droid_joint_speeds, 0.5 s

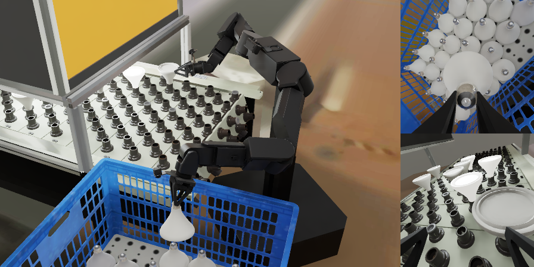R joints 67 73 -29 -134 -113 -46 -48, 275 -479 165, 88 -44 -17, -47 -84 -27, 98. L joints 60 -47 -45 66 43 2 -80, 590 467 163, 40 28 -88, -4 -95 -32, 24. Camera 880 1477 1156, -29 -77 -56, -94 35 0

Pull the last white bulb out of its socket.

[0.37, -0.26, -0.19, -0.01, 0.63, -0.16, 0.22, 0.00, -0.02, -0.03, -0.01, -0.06, 0.47, 0.16, -0.06, 0.82]
